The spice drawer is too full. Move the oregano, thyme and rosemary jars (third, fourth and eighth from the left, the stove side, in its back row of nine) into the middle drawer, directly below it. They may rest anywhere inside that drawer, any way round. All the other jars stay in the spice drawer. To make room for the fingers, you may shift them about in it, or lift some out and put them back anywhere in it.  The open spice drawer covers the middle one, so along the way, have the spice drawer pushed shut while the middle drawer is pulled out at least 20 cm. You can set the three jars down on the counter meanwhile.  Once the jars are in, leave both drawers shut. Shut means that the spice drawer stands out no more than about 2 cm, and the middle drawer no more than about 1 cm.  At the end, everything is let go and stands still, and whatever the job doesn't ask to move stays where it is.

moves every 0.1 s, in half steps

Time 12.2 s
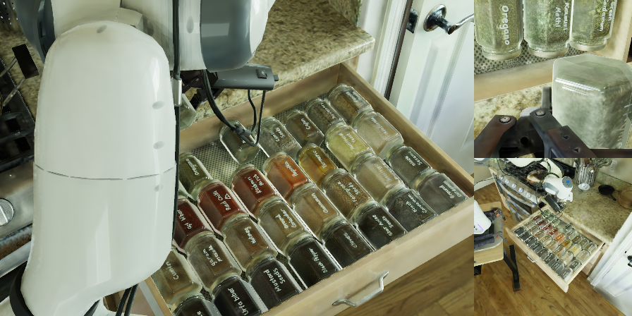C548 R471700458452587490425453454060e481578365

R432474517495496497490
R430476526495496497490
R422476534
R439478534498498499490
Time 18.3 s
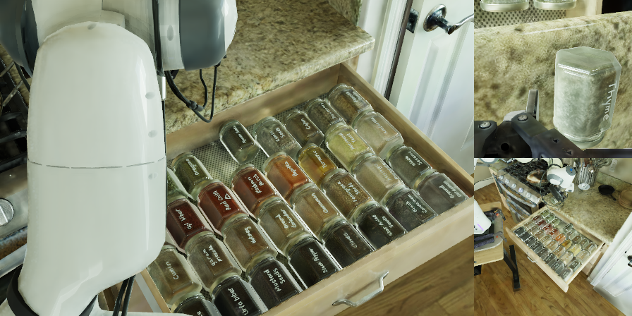C548 R452697466455588485423453456078e475582369

R574496421
R575502419
R576502421
R576514437
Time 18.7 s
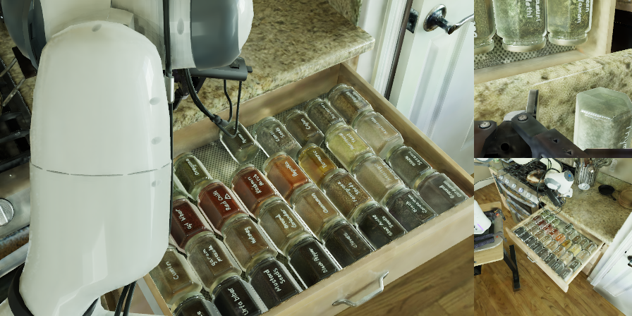C548 R464699458455588484423452457078e479579367

R576528452
R571536466
R563552487
R558564507
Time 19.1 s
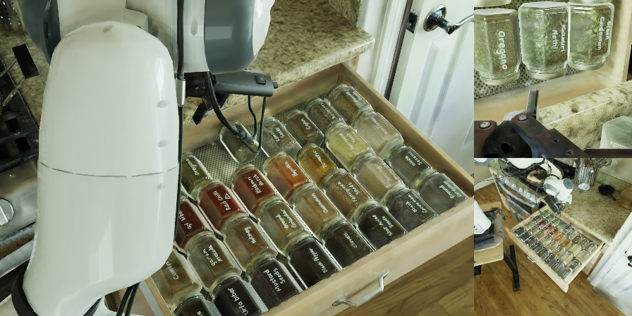C548 R474704453454587483423452457078e482580367

R552572521
R543580528504496499500
R535580530504496499500
R528574527504496499500
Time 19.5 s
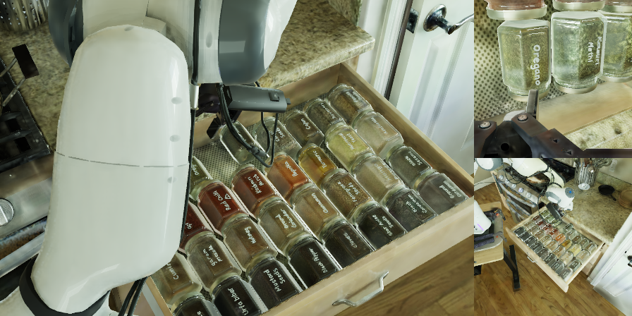C548 R480716455454587483423452458078e485587372

R523562525504496499500
R517540522504496499500
R513532517506496498500
R510526514506496498500
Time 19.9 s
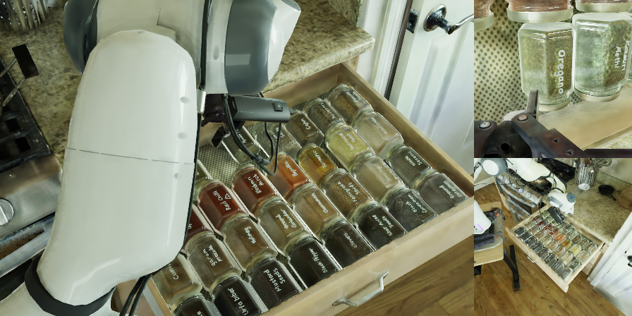C548 R482723457455587483423452457078e486593375

R507524510504496499500
R507524509
R507522509
R507522509504496499500
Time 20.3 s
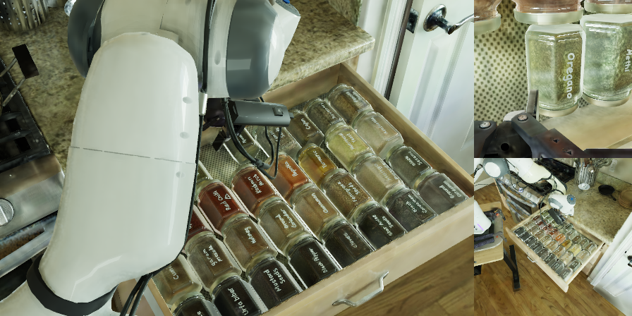C548 R482726457455587482423452457078e487596377

R507522509506496498500
R507520509506496498500
R506514507506496500500
R504508507
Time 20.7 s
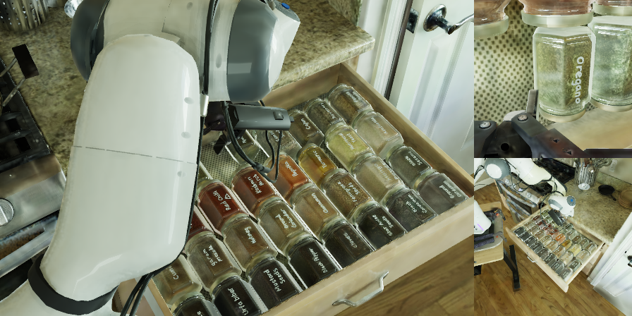C548 R482729457455588482424452457078e487598377

R504502507
R502500508
R502498506
R502500506
R502500506
R502500506
R502500506
R502500506
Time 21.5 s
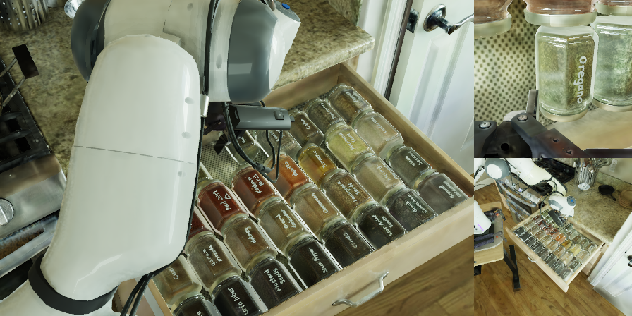C548 R483729458455588483424453456078e487598377

R501500504
hold
hold
hold
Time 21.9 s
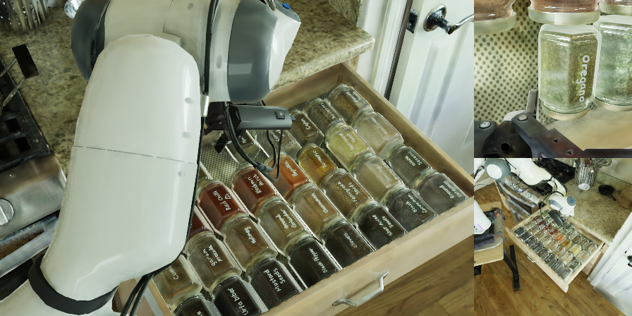C548 R483729458456588483424453454078e487598378

hold
R493524498
R491546496500504500500
R492544494
R490550494
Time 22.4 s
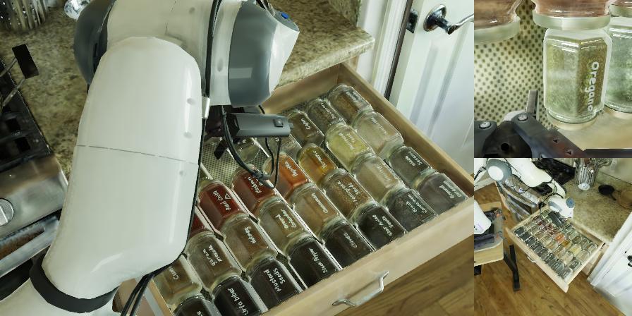C548 R482734457456588484424453455078e487600378

R491544496
R489540499
R492528502
R490522503
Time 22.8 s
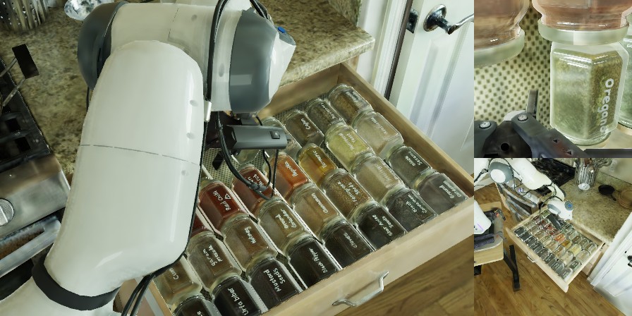C548 R481740456456588484423453456078e487604380

R491520505
R488518503
R491514505
R490514503
